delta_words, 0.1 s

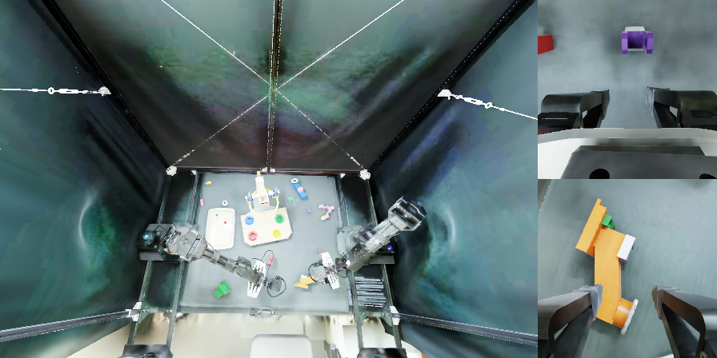R 249 1165 69, -52 85 -11, -23 -2 97, 42. L -37 1209 49, 0 100 0, -27 0 -96, 37. Camera 1240, 2 90 44, 100 -2 0

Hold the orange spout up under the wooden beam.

R right 2 down 18 near 14 tipaway 0 open 1 L open 1
